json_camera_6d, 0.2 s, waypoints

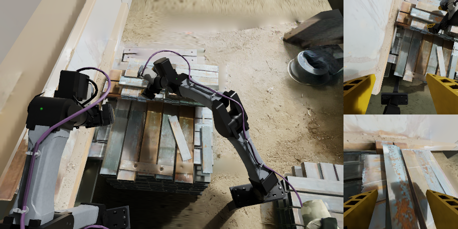R -115 -151 1005, -65 -10 75, 37 -91 19, 92. L -258 10 683, -9 6 99, 98 -15 10, 93. Camera 889, 0 -50 -86
{"right": {"position": [-0.115, -0.151, 1.005], "rotation": [-0.668, -0.400, -0.628, 0.366, -0.911, 0.192], "gripper": 0.092}, "left": {"position": [-0.258, 0.010, 0.683], "rotation": [-0.153, -0.987, 0.050, 0.984, -0.148, 0.099], "gripper": 0.093}}

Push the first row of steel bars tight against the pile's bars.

{"right": {"position": [-0.097, -0.167, 1.019], "rotation": [-0.661, -0.399, -0.636, 0.370, -0.910, 0.187], "gripper": 0.093}, "left": {"position": [-0.258, 0.010, 0.682], "rotation": [-0.153, -0.987, 0.050, 0.984, -0.147, 0.098], "gripper": 0.093}}
